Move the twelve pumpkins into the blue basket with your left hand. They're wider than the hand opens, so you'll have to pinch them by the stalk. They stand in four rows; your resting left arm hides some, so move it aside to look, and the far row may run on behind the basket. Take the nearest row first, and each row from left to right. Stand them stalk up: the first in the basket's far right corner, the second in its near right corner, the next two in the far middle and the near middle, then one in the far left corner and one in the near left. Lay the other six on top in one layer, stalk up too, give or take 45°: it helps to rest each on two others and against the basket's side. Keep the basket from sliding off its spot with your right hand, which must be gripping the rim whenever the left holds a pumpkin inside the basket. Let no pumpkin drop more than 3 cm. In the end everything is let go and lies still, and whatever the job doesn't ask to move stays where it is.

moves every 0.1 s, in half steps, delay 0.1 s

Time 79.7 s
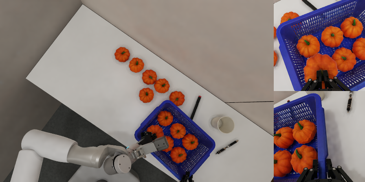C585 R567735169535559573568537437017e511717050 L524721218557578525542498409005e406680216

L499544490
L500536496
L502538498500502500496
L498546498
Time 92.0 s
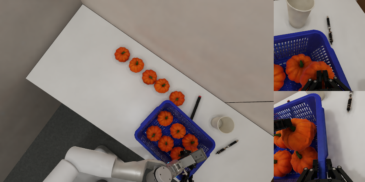C585 R567735169535559573568537437017e511717050 L571725195572568514546468417004e443688198

L500520502
L500520500e500494504
L498518500e501492506
L497510506500500502520
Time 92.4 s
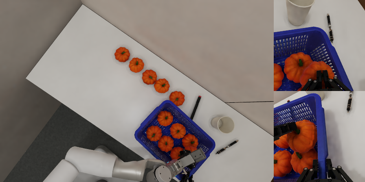C585 R567735169535559573568537437017e511717050 L572728194572568513546467418004e443688198

L499506508500500502520
L499504506500500500515
L498504504
L498504504
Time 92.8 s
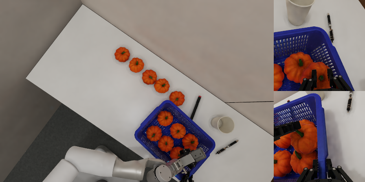C585 R567735169535559573568537437017e511717050 L572728195572568513546467417023e443687199

L498504502
L498504502
L498504502
L498504502
L498504502
L500504500
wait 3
L500482500
L500462502
L485456522502500500500
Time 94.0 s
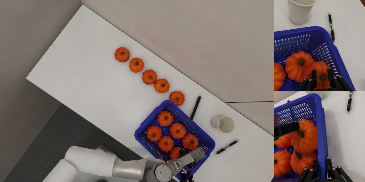C585 R567735169535559573568537437017e511717050 L571727195572568513546467418023e442687200

L469468547504500500500
L459484562506498501500
L459490560506498499500
L459494558508498499500
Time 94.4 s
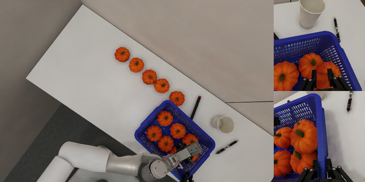C585 R567735169535559573568537437017e511717050 L565722204571568515547470417023e437685204

L459498560508498501500
L457500558508498501500
L457500560508498501500
L457502558508498503500
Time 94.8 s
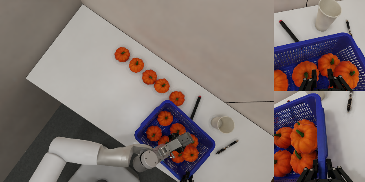C585 R567735169535559573568537437017e511717050 L557722216571567521548474416023e428684209

L457502558510498503500
L459500558510498501500
L457502558510498501500
L457502560512496503500
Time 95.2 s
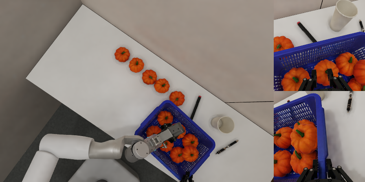C585 R567735169535559573568537437017e511717050 L548723228570567526550480416023e420683213

L457502558512496503500
L457502556510498503500e465500506
L457502560511498505500e467500504
L457504558509496505500
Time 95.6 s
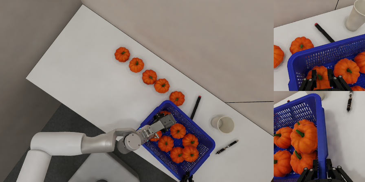C585 R567735169535559573568537437017e511717050 L539724240568566533552489416023e413682215

L457502558510496503500
L455502559511496505500
L457502558511496505500
L459500558511498505500
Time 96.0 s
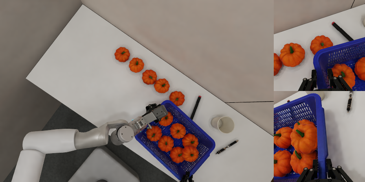C585 R567735169535559573568537437017e511717050 L531725252564565540555497416023e407680216

L457502562511496505500
L455502563511494507500
L455502561511496507500
L455502561509496507500
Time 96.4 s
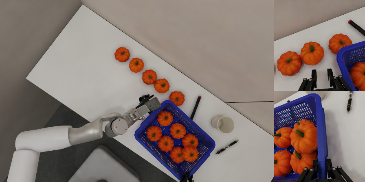C585 R567735169535559573568537437017e511717050 L522725264561564547557506418023e402678217

L455502563509494507500
L457500564511496507500
L455502561509496507500
L453502563509494507500e486500498
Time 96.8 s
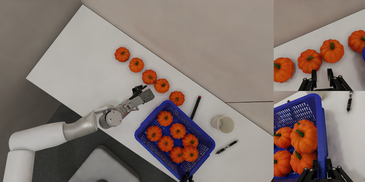C585 R567735169535559573568537437017e511717050 L514726276557564552558515420023e398675218

L455500563509494507500e488500499
L455504559507496507500
L453504563507496507500
L455500563507494507500
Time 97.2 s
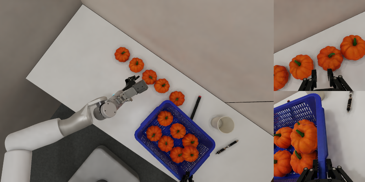C585 R567735169535559573568537437017e511717050 L505727288552563558559522422023e396674218

L455500563509494507500
L457500562507496507500
L455502563505496507500
L454500565507496505500
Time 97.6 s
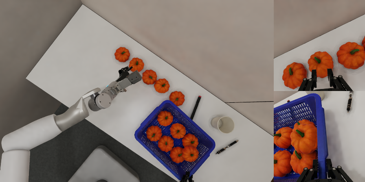C585 R567735169535559573568537437017e511717050 L496728300547563562559529425023e395672218

L455502561507496505500
L469500539504496504500
L476500534
L476502534502498502500
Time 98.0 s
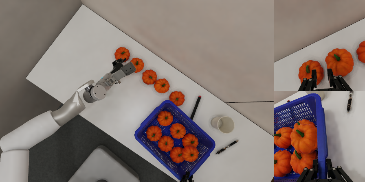C585 R567735169535559573568537437017e511717050 L489729309544562565560534427023e395671219

L472502537504498504500
L485500524
L490500521
L490504517
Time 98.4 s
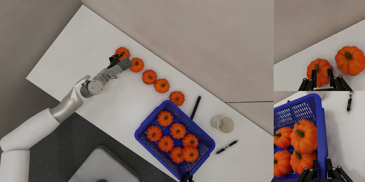C585 R567735169535559573568537437017e511717050 L485730315543562566559536428023e396670219

L488504517
L490502515502498500500
L492502513
L493502511
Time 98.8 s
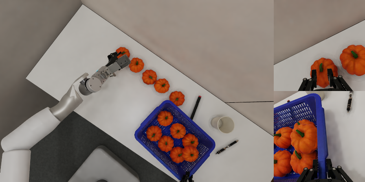C585 R567735169535559573568537437017e511717050 L483731318542561567560536429023e397670219

L490504513
L493502509
L497500506
hold
